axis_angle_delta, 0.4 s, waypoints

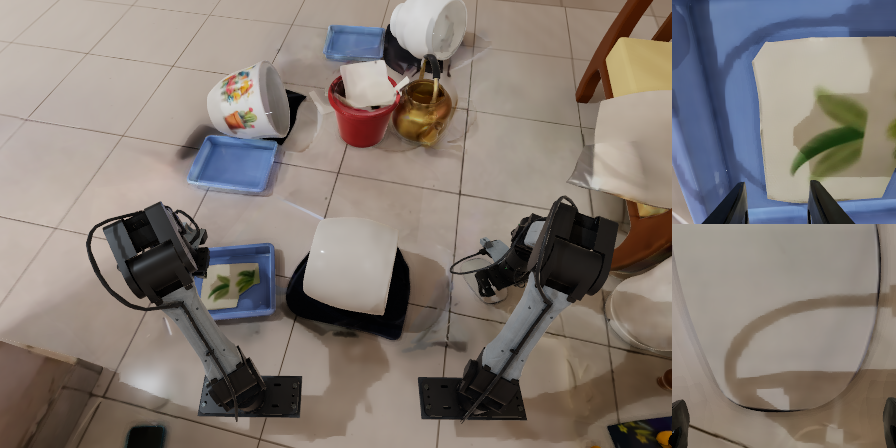R 289 -379 46, -3 1 -100, 35 -94 -2, 98. L 304 425 78, -1 -1 -100, 6 -100 0, 30. Camera -109 36 1008, 52 2 -85, 1 -100 -2

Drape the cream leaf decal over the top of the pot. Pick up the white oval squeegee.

right position: -0.3 0.0 -2.2; rotation: -0.35 -0.94 -0.02 0.1
left position: -0.2 0.7 -5.5; rotation: -0.66 0.57 -0.50 0.6; gripper: 3.0
